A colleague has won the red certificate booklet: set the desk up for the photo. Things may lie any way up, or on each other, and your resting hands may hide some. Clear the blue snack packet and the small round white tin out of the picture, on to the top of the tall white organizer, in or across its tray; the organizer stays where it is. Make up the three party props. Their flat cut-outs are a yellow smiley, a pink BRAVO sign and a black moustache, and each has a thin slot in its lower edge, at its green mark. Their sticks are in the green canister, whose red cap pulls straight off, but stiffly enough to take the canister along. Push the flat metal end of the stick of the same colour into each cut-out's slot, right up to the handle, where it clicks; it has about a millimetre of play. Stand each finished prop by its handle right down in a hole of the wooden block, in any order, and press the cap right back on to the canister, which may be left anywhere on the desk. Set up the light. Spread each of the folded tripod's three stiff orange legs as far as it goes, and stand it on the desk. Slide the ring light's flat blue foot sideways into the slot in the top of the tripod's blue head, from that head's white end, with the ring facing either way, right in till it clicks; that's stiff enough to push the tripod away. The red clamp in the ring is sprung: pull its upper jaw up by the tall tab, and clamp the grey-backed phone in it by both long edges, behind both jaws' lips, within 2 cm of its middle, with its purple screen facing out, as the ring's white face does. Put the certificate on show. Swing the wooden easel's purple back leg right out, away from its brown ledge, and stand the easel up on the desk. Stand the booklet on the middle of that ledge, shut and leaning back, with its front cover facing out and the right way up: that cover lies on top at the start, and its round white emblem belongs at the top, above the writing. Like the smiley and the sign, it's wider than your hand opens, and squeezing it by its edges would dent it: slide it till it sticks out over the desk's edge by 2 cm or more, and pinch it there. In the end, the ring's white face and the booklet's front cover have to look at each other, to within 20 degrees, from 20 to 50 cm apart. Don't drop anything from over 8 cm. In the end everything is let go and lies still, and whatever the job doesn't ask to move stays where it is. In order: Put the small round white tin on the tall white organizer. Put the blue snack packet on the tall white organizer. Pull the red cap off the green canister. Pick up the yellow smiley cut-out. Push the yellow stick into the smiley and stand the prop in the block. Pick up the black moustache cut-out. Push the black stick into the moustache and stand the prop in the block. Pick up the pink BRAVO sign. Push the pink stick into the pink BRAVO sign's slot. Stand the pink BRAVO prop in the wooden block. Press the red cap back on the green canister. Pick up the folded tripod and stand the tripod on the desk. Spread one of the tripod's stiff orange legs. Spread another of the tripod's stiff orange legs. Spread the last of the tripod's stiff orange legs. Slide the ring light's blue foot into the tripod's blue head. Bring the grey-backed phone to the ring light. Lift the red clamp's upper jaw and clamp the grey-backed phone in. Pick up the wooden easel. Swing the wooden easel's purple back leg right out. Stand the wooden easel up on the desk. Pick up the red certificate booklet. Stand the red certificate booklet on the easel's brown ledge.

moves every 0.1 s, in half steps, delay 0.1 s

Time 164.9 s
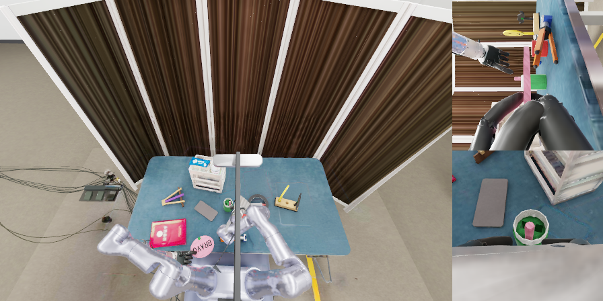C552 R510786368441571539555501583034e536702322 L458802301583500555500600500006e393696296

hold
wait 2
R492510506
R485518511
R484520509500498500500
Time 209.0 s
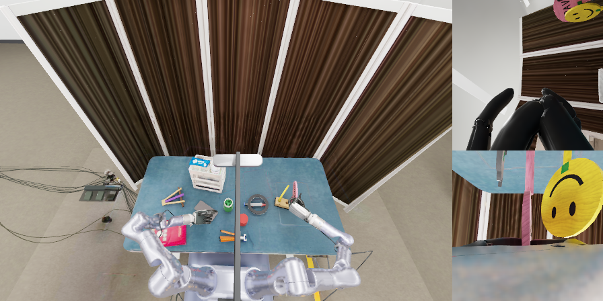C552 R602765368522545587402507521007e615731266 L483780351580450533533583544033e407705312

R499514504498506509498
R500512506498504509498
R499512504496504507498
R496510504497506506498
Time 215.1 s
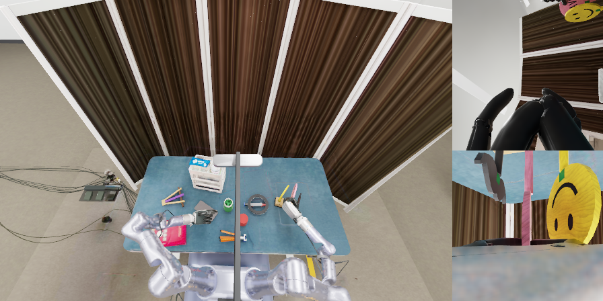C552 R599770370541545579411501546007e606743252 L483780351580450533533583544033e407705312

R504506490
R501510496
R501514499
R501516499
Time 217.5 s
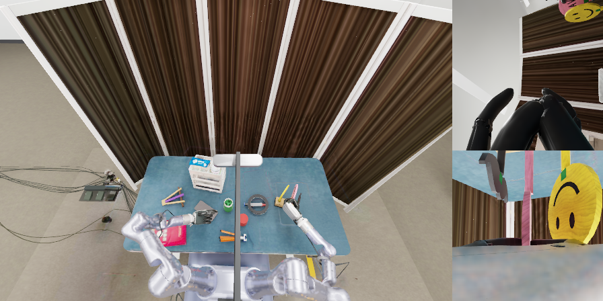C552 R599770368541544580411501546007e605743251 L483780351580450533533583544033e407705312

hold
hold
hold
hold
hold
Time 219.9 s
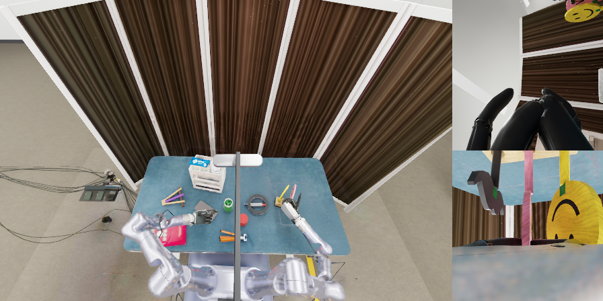C552 R599777371542544580411500546007e603746256 L483780351580450533533583544033e407705312

R500510500
R499514499
R497514500
R497510500
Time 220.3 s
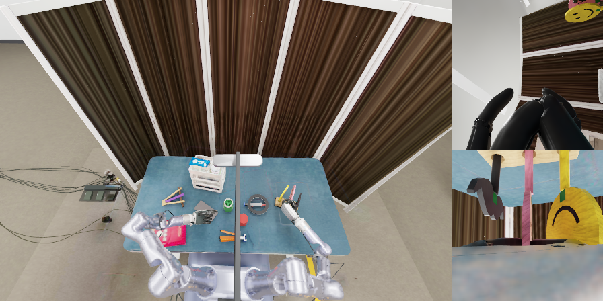C552 R599779371541543580411500546007e603747257 L483780351580450533533583544033e407705312

R500508500
R501508499
R501508499
R500508500
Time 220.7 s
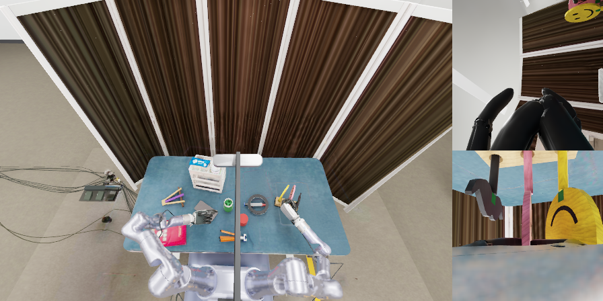C552 R599780371541543580411500546007e602747258 L483780351580450533533583544033e407705312

R500506500
R500506500
R500506500
R500506500
R501506499
R501506499
R501506499
R501504499
R501504499
R501504499
R500504500500500500532
R500504500500500500532
R500502500500500500517
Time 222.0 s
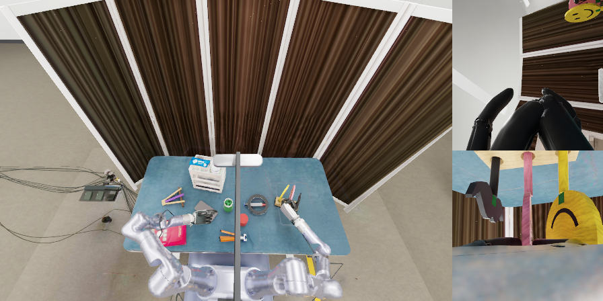C552 R599781371541544580411500546019e602747258 L483780351580450533533583544033e407705312

R499494501
R499494501
R499496501
R499496501
R486482477
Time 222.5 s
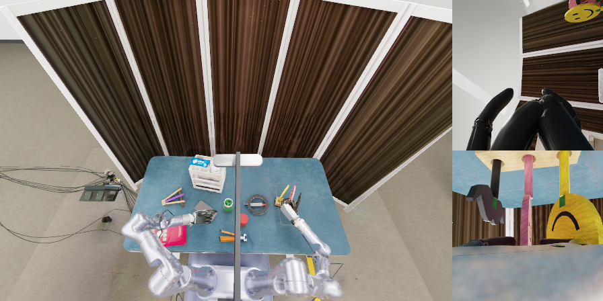C552 R599781371542544580411500546027e602747257 L483780351580450533533583544033e407705312

R473470452
R484482461
R473496467494496500507
R449498464490488502507
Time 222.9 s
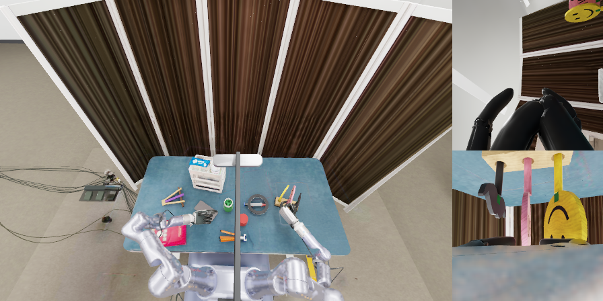C552 R595778364541544580411500545028e601747249 L483780351580450533533583544033e407705312

R462498474493490499505
R464510484490490499512
R447520484486484501512
R437522484485480502507
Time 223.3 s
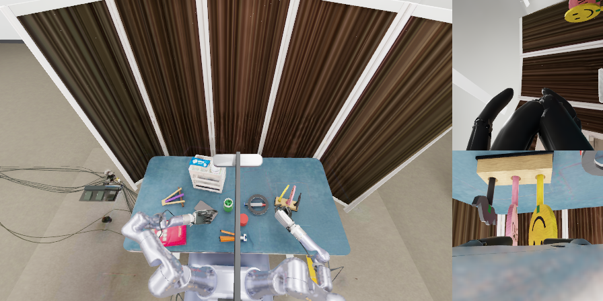C552 R585779359534551579407502538038e602744245 L483780351580450533533583544033e407705312

R435522485485480502512
R434520484486478501512
R435520485486478501507
R435522485483480501512
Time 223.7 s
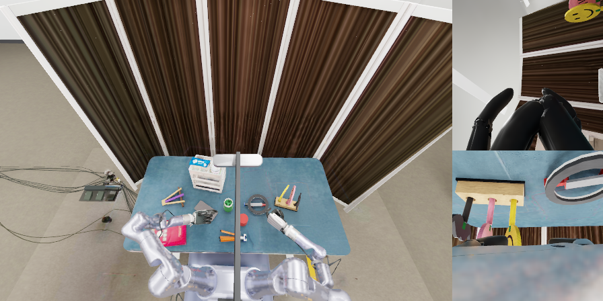C552 R572785356521561576403504524048e606741248 L483780351580450533533583544033e407705312

R433522485483480501511
R434520487486478501507e506502529
R435520485485478502512e503504532
R433522485485480502512
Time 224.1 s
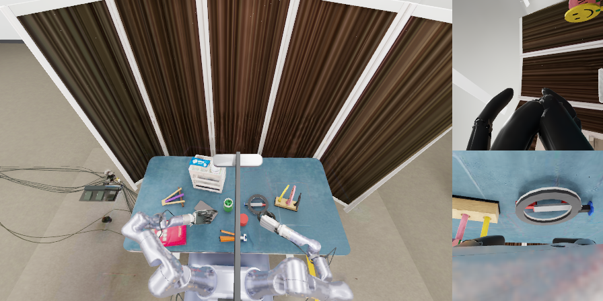C552 R559790353510571570401505509059e608740254 L483780351580450533533583544033e407705312

R434522484486480501507
R435522485486478501512
R437522486485478502512
R440520486485480502507
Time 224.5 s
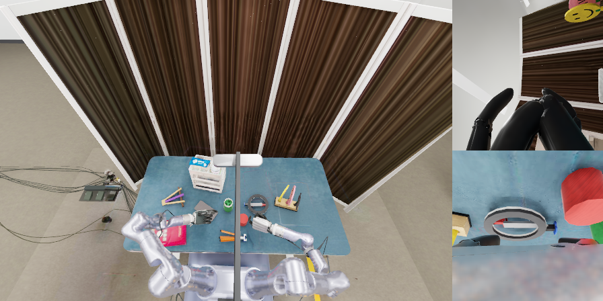C552 R546795350499579562400504494071e609740262 L483780351580450533533583544034e407705312

R460512491492488500500
R467508492494490500512
R467510492493490502512
R467508492493490502507
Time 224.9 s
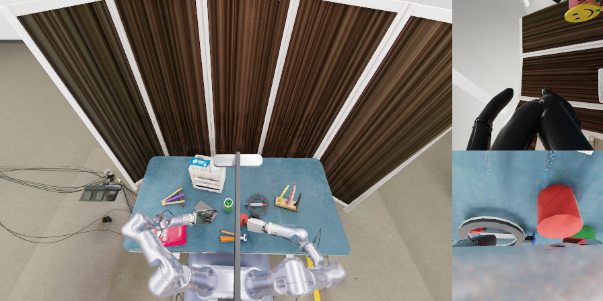C552 R537799348494583555401503485080e609741269 L483780351580450533533583544034e407705312

R474508493493492502500
R478506494496492502500
R481504494496494502500
R483502495496496502500
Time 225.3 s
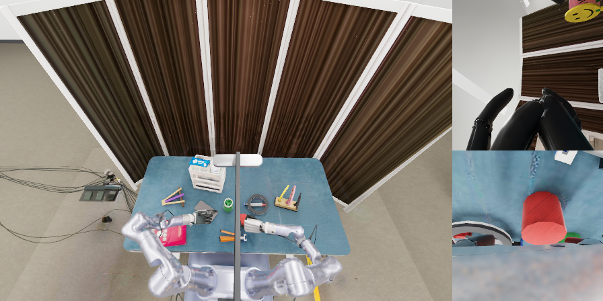C552 R533801347491585551402501480083e607741274 L483780351580450533533583544034e407705312

R484502497496496502500
R484502497496494502500
R486502495497494500500
R490498496e494508500
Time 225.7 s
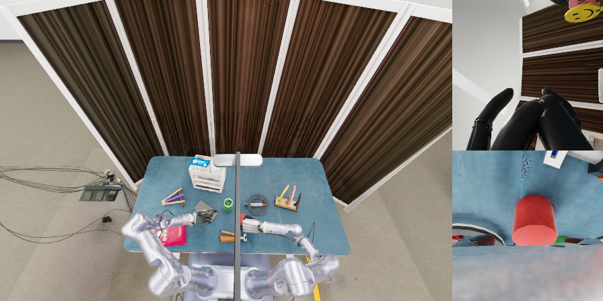C552 R530802346489587548403500477083e607741276 L483780351580450533533583544034e407705312

R496498499e494508495
R497496500
hold
hold
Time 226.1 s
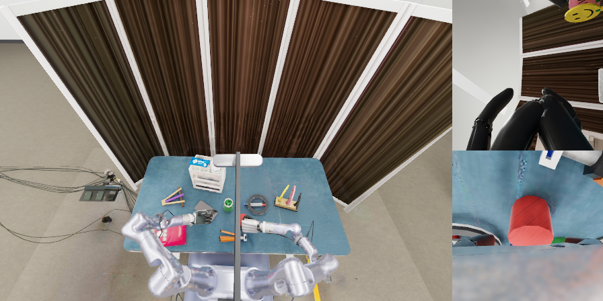C552 R529802346488587548403501476083e605742276 L483780351580450533533583544034e407705312

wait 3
R498514509
R495526514
R492526515
R494520513
R495516512
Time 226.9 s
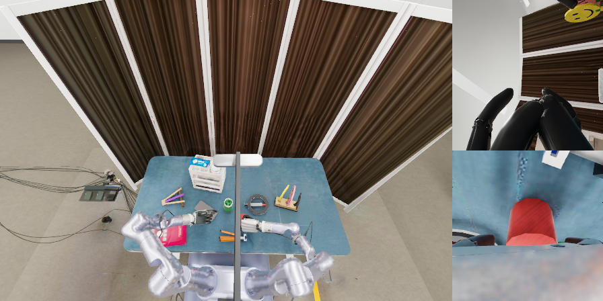C552 R529807348489587548403501476083e602744279 L483780351580450533533583544034e407705312

R495512509
R495510506
R496506504
R497506506
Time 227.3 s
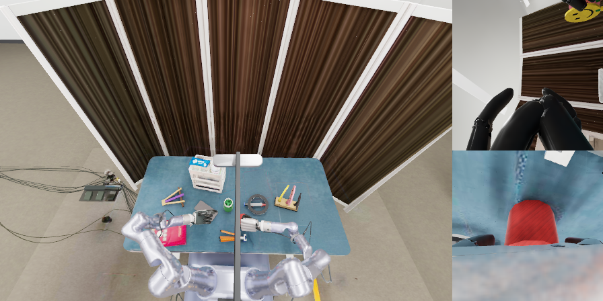C552 R528810350489587548403501476083e600746281 L483780351580450533533583544034e407705312

R498508509
R496510507
R496504504500500503460
R497500500500500503460
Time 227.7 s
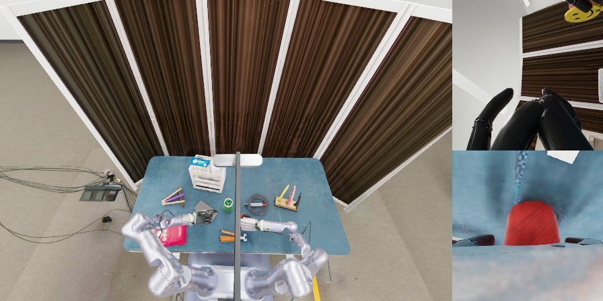C552 R528811351488587548403500476074e598746283 L483780351580450533533583544034e407705312

R497498500500500500460
R499498501500500500460
R500500500500500500460
R500500500500500500460
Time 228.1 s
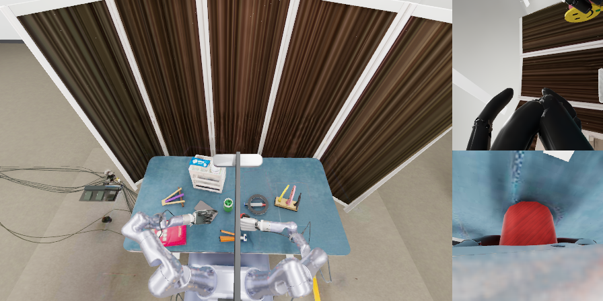C552 R528811351488587548403499476061e598747283 L483780351580450533533583544034e407705312

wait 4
R500478500
R500458500
R504434501
R504418501
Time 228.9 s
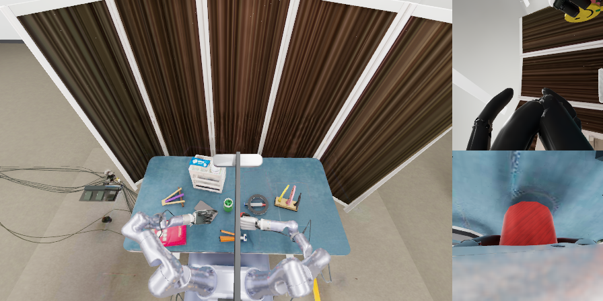C552 R527805351487587547403499476061e601745282 L483780351580450533533583544034e407705312

R504448501
R506488503
R503504500
hold
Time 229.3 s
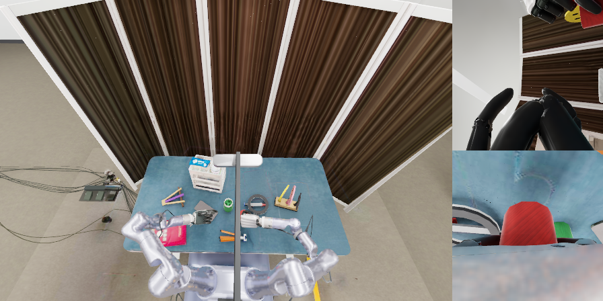C552 R527796351487587548403499476061e606740281 L483780351580450533533583544034e407705312

hold
R489480512500504500490 L485508475
R476460524500508500490 L469516451
R470450530501508499490 L461522441
R468454536501510499490 L476512470
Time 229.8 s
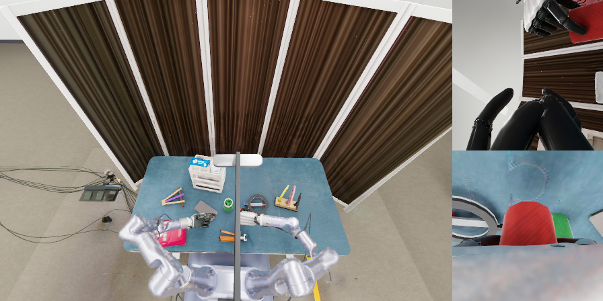C552 R524791354489587547402499480061e607738282 L479782345581450532534583545034e404706309

R462456539501512499490 L491504492
R466462534501510499490
R462474539504512498490
R458484543503514500490
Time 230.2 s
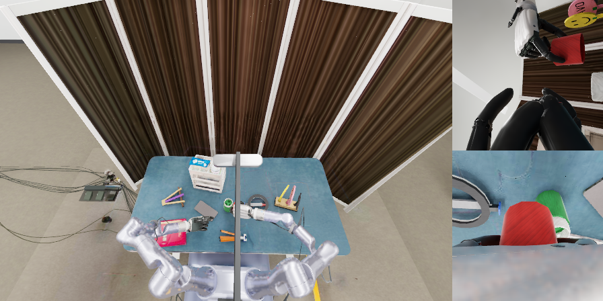C552 R517783361493587548401499488061e607735288 L477783342580450533533583544034e402707307

R458486538503510500490
R476490521
R481500515501504499490
R480508519500506500490
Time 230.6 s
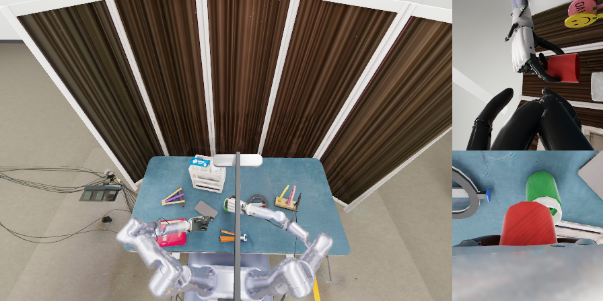C552 R510780367497587549400499495061e603734295 L477783342580450533533583544034e402707307

R480508519500506500490
R484508515500506500490
R486506512
R489506512500504500490
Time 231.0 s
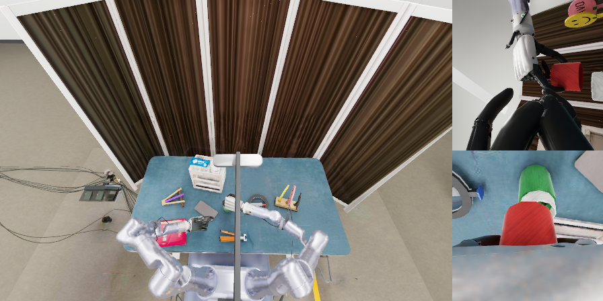C552 R507782371499587550400499499061e600734298 L477783342580450533533583544034e402707307

R491504510
R491504510500504500490
R491506510
R492504509
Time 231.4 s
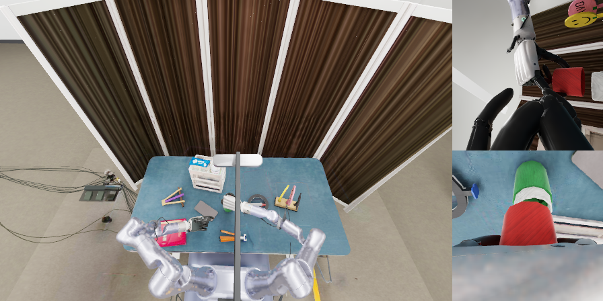C552 R505783373500587549400499501061e598735300 L477783342580450533533583544034e402707307

R496502504
hold
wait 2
R499500513487502499490
R498498523473502500490
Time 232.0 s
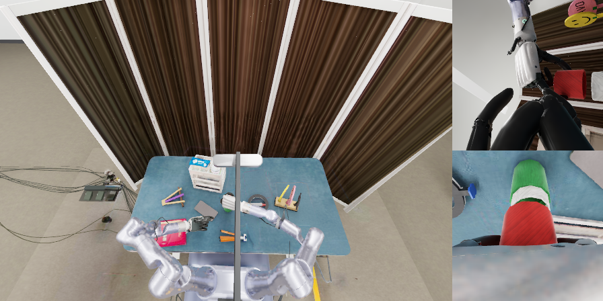C552 R504783374500588547400499502061e597734302 L477783342580450533533583544034e402707307

R500494527470498500490
R496496523470498503490
R495502514482498502490
R496508504494498500490
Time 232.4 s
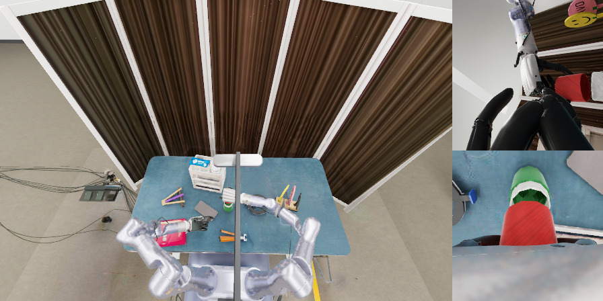C552 R504783379499596529400498503061e593726310 L477783342580450533533583544034e402707307

R499516499
R499516499
R499512499
R500506494
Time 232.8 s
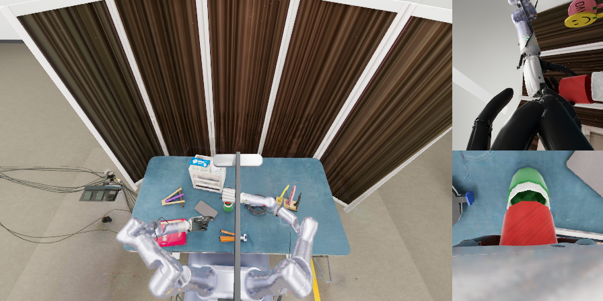C552 R503786379499596527400498502061e592728311 L477783342580450533533583544034e402707307

R501502490
R501500487
R502500489
R504500493
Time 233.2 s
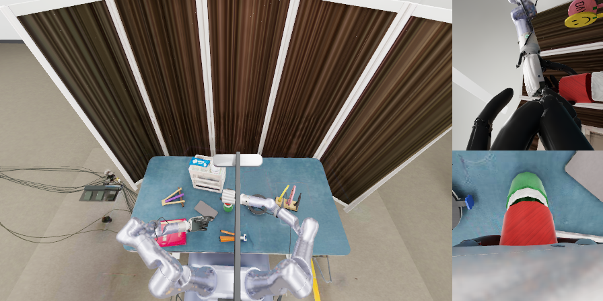C552 R503786377499596527400498502061e592728310 L477783342580450533533583544034e402707307

R503502497
hold
hold
R501504496508500500490
R501508493518500500490
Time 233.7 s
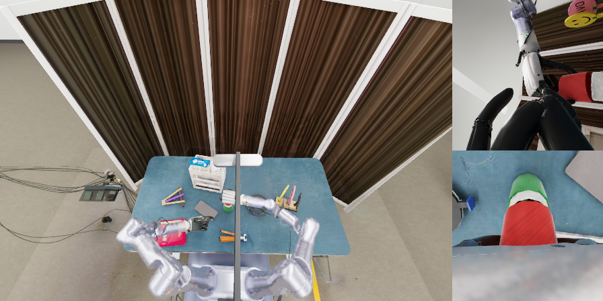C552 R504786377499596529400498502061e593729309 L477783342580450533533583544034e402707307

R501510490521500500490
R502508491521502500490
R500506492521502500490
R501508493521502500490
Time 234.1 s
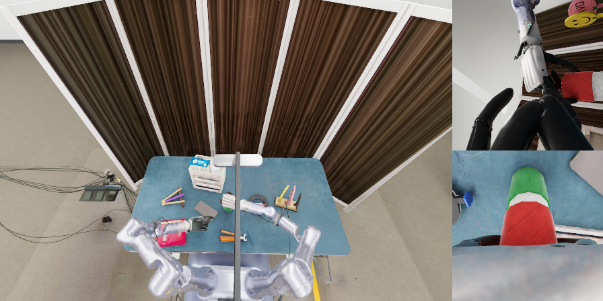C552 R503788375499590544400499501061e594736302 L477783342580450533533583544034e402707307

R503510497513502501490
R504510498
R504510498
R504510498
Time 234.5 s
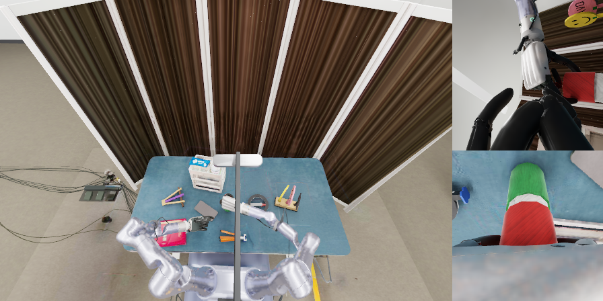C552 R503788374499586551400498502061e594741297 L477783342580450533533583544034e402707307

R504510498
R504510498
R504510498
R504510498
R504510498
R504510498
R504510498
R504510498
R504510498
R504510498
R504510498
R503496500
R501484499
R501474499
R500470500
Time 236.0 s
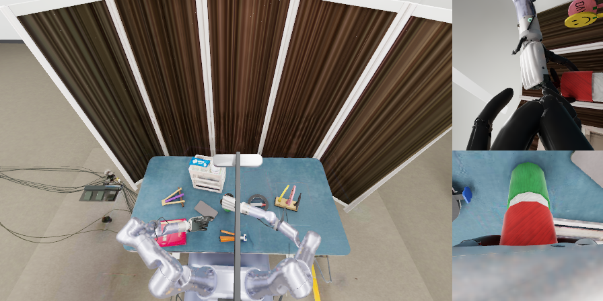C552 R503786374499586550400498502061e595739298 L477783342580450533533583544034e402707307

R501482501
R500494500
hold
hold
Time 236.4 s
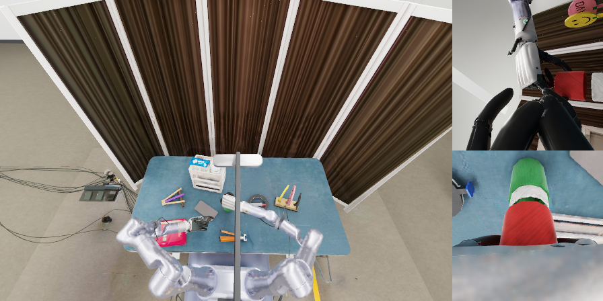C552 R504783374500586551400498502061e596735301 L477783342580450533533583544034e402707307

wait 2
R499498510486500501490
R501498520472500501490
R503496530470500500490
R500496527472498501490
R498502517483498501490
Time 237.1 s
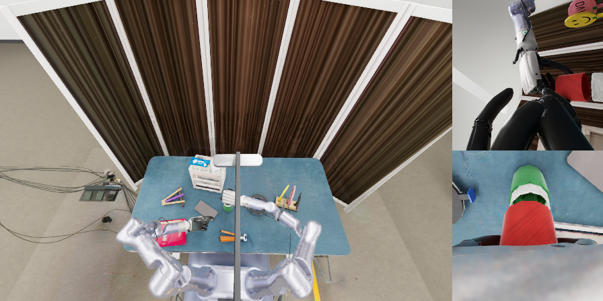C552 R504783378499594533400498503061e595729308 L477783342580450533533583544034e402707307

R497508506492498500490
R497516497
R499516499
R500512500
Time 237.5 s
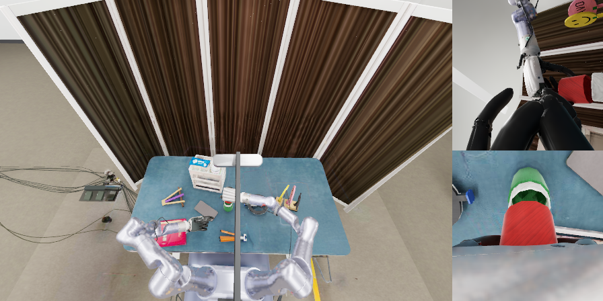C552 R504785380498596527400498502061e592727311 L477783342580450533533583544034e402707307

R501506496
R501502490
R501502487
R504502490
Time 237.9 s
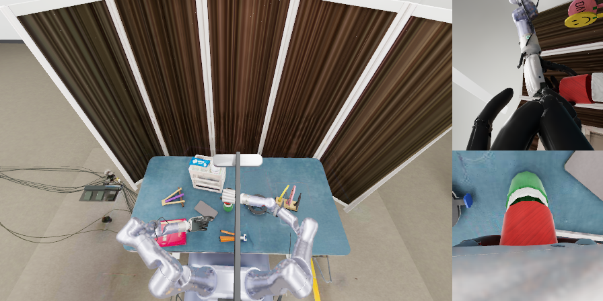C552 R503786378498596527400497502061e592728310 L477783342580450533533583544034e402707307

R503502494
hold
hold
hold
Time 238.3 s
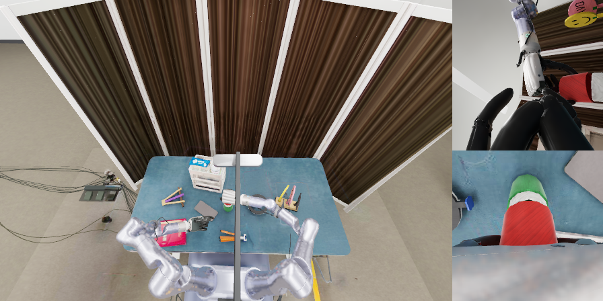C552 R503786377498596527400497502061e593729309 L477783342580450533533583544034e402707307

R503504497511502499490
R501506493521500500490
R499510489521500500490
R501508493521502500490
R501508493521502500490
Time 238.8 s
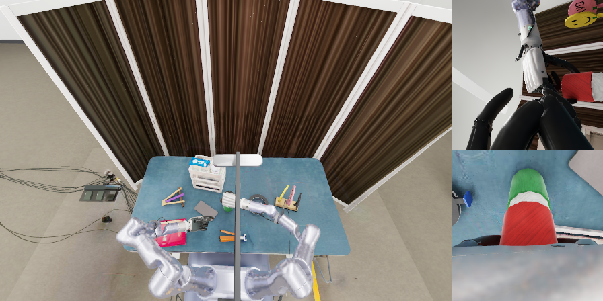C552 R504788376499591541400498501061e594735304 L477783342580450533533583544034e402707307

R501508493521502500490
R503510497513502501490
R504512501
R504510501
